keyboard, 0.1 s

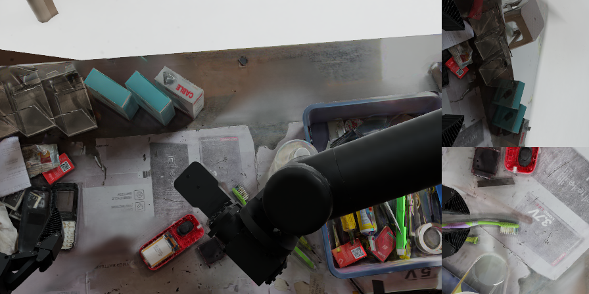R 67 869 45, 14 98 14, 69 -20 70, 18. L -290 765 80, 17 56 81, 98 -3 -19, 105. Camera 916, 0 98 20, 100 0 0

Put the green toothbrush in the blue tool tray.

R> f3 w1 x1
